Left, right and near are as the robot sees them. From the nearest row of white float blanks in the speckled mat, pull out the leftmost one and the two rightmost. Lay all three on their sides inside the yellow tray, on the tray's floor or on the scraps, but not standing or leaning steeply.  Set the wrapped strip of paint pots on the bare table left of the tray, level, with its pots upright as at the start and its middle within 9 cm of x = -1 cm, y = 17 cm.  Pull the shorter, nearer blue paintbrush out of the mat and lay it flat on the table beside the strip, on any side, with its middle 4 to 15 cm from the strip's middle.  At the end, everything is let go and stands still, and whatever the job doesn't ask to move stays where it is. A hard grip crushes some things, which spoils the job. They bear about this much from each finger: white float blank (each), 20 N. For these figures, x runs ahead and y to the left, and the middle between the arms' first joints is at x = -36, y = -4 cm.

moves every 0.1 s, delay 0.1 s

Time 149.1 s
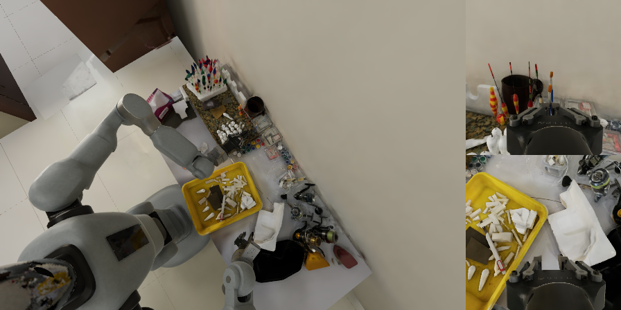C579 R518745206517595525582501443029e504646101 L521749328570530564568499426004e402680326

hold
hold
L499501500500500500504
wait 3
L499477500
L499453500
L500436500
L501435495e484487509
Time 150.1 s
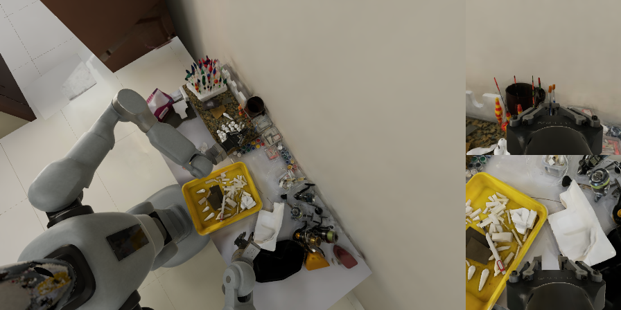C579 R518745206517595525582501443029e504646101 L520732329569531565568500427004e397675329

L486459494495499503500e476494508
L471481494490498506500
L472491494491499506500
L473493495491498505500
L470500495490498506500
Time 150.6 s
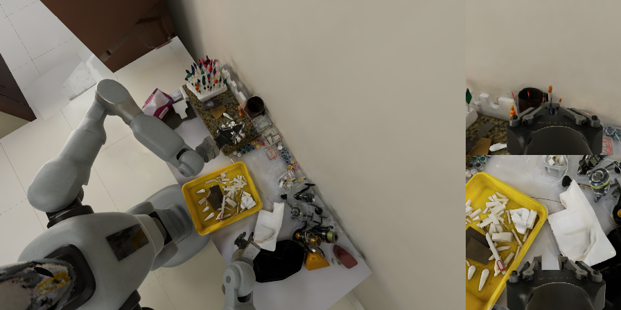C579 R518745206517595525582501443029e504646101 L505726326562549561572496430004e386670333

L471501497491498506500
L471501496490498506500
L469502496489498507500
L472501497491498506500e477495502
L474503497491498505500e478496501
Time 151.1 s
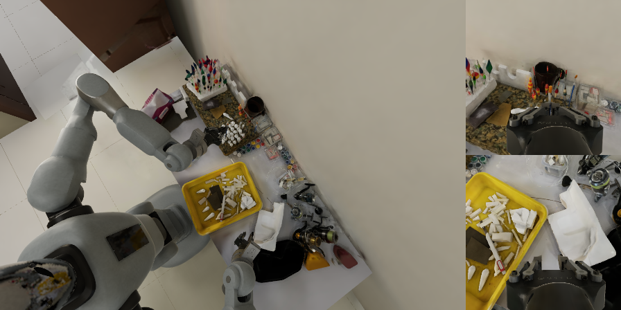C579 R518745206517595525582501443029e504646101 L491729325553565554575494434004e376666335

L470510496489497507500
L474508498491497506500
L476510498491498506500
L474514499489498507500
L477512501491497506500
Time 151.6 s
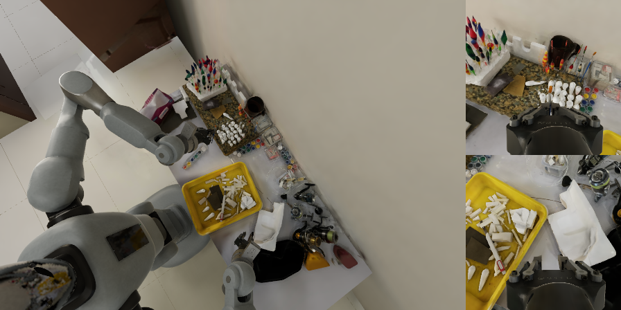C579 R518745206517595525582501443029e504646101 L474737322539582541580492440004e365663334

L479515501491497506500
L477521499489497507500
L479519503491497506500
L480520503491497506500
L479523501490497507500
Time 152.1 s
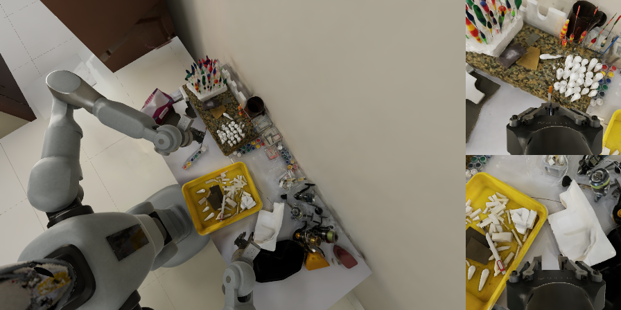C579 R518745206517595525582501443029e504646101 L462748321526593526583491446004e358662334

L481522503491497507500
L480523502490497507500
L478526502489496507500
L479524504491496507500
L480524503491497507500
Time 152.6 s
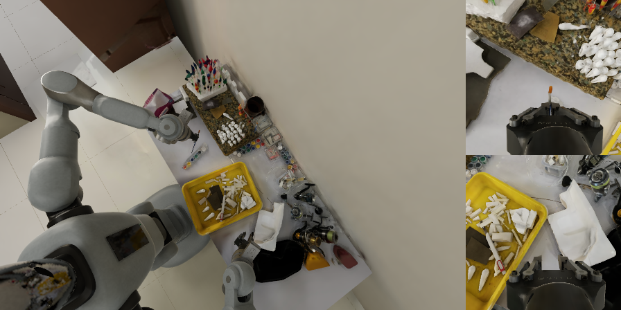C579 R518745206517595525582501443029e504646101 L450761320513599509587493451004e355662333

L479526502489497507500
L479524503490496507500
L483524504491496507500
L488524502490497507500
L491523502491497506500
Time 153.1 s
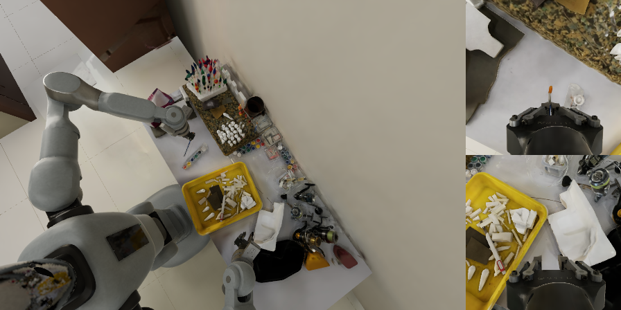C579 R518745206517595525582501443029e504646101 L441773319500600490590496457004e356665333

L496514504495498503500
L497511503496498503500e504511499
L499511501495498503500e506512499
L499511501496498503500
L500508503497499502500
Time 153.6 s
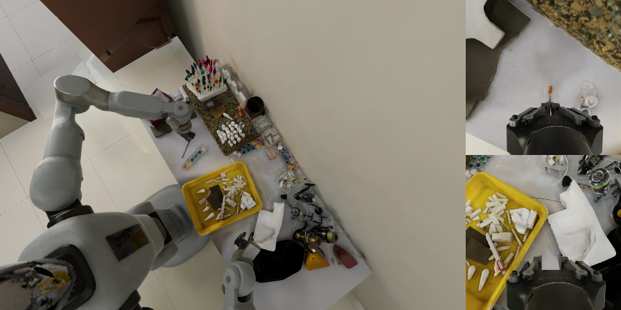C579 R518745206517595525582501443029e504646101 L439780319494598482591498460004e360669332

L500506501497499502500
L499506502497499502500
L500506501498499502500
L500506502498499501500
L501505501497499501500
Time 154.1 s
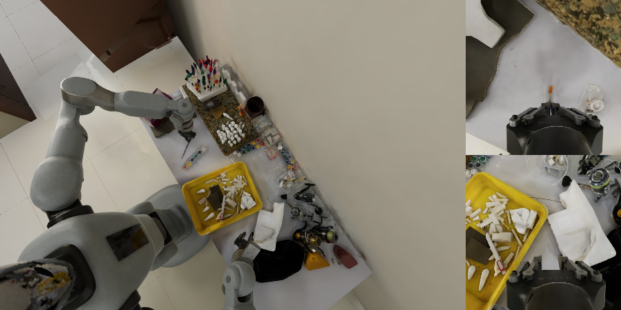C579 R518745206517595525582501443029e504646101 L438783318491597478592499461004e361672332

L500503502
L503501501
L503499502
L503499501
L502499501
L502499501
L502499501
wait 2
L501499500501500500522
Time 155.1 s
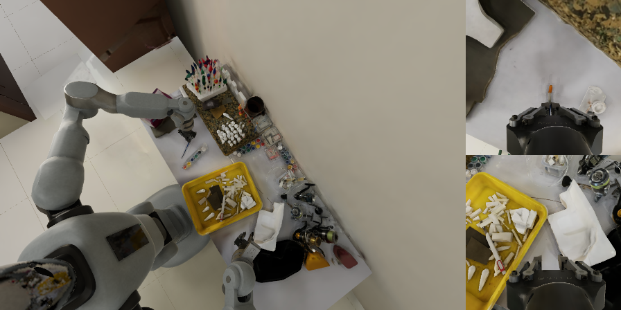C579 R518745206517595525582501443029e504646101 L438783319490597476592500461006e361676331

L501499500500500500522
L501500499500500500517
L499501500500500500505
hold
hold
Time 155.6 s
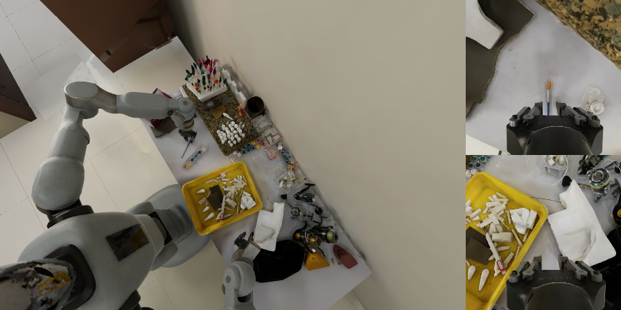C579 R518745206517595525582501443029e504646101 L438783319491597476592499461025e359676330

hold
L499478500
L499457500502500499500
L501446496506501495517e473505492
L498448492510502493517
L492451492514504493529
L492453490515504492521
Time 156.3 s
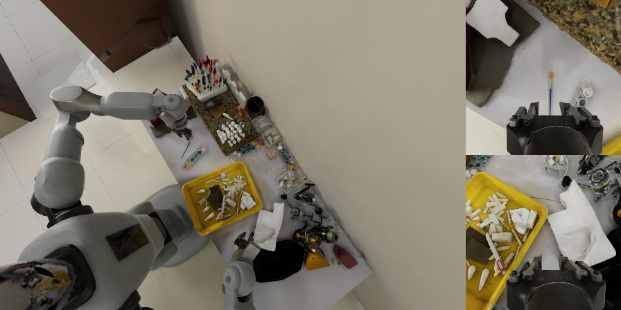C579 R518745206517595525582501443029e504646101 L435760319496599491592500461046e350676328

L496472490509503495513
L499490493503502498500
hold
hold
hold
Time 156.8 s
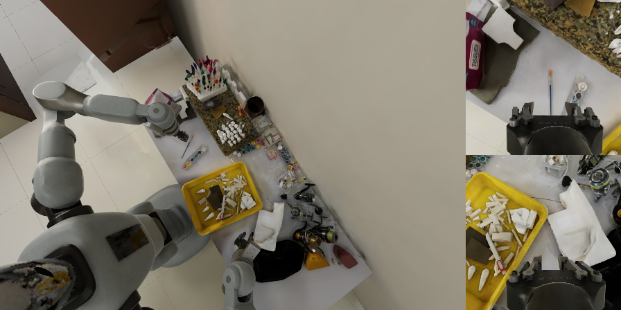C579 R518745206517595525582501443029e504646101 L434753316500600499591499458059e344670328

hold
hold
hold
hold
hold
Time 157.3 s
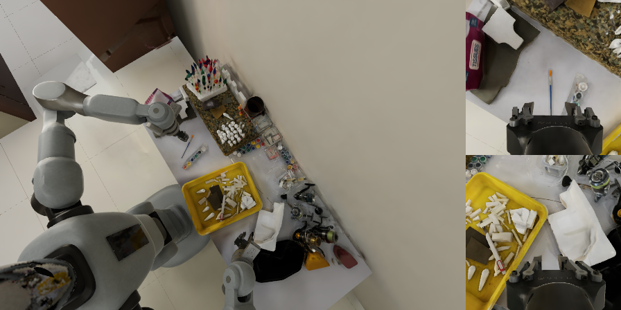C579 R518745206517595525582501443029e504646101 L434753316500600499591499458059e344670328

hold
hold
hold
hold
hold
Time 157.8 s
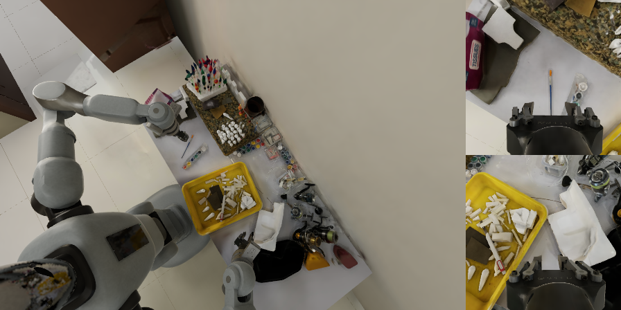C579 R518745206517595525582501443029e504646101 L434753316500600499591499458059e344670328

done
